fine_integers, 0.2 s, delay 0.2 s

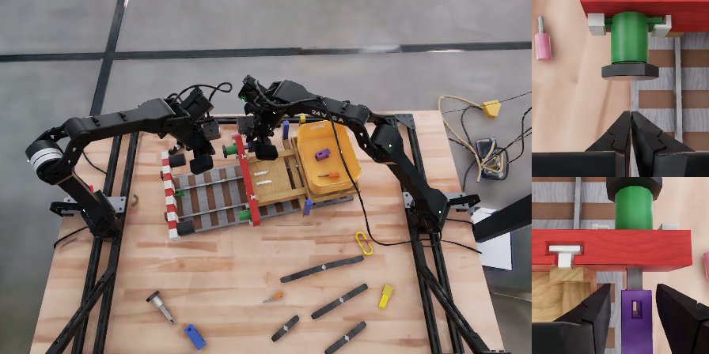R 223 43 98, -12 45 -88, 98 21 -2, 29. L 200 158 104, 8 -38 -92, -98 -20 0, 0. Camera -315 -10 1017, 43 1 -90, -1 -100 -1
22303,4304,9820,-17151,-21169,-4015,2906,19954,15779,10381,22177,-18052,4427,0

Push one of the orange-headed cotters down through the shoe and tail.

22376,3713,10728,-17160,-21182,-3982,2999,19890,15872,10368,22167,-18057,4438,0
